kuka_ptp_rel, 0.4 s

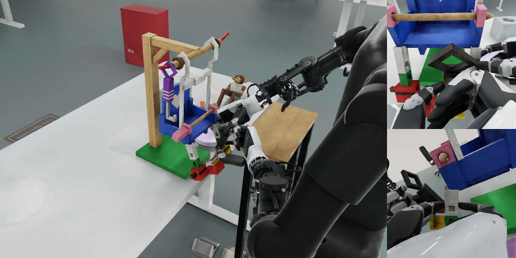R joints 40 -28 14 80 -29 -7 1, 408 -42 108, -4 99 -15, 92 -2 -39, 20, tips -3 109 202, -6 153 207, -16 119 142, -33 122 143, -50 129 144. L joints -16 10 -19 -86 -121 -13 18, 371 0 93, 92 1 -39, 0 -100 -1, 19, tips 40 112 198, 44 155 201, 41 120 137, 59 124 134, 77 131 132. Camera -9 727 686, 46 -70 -55, -83 -55 1

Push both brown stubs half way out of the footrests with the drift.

R: GRIP(0.0)
L: PTP_REL {A1 -0.14, A2 -1.16, A3 0.27, A4 0.37, A5 0.35, A6 -0.58, A7 -0.54}
L: GRIP(0.0)
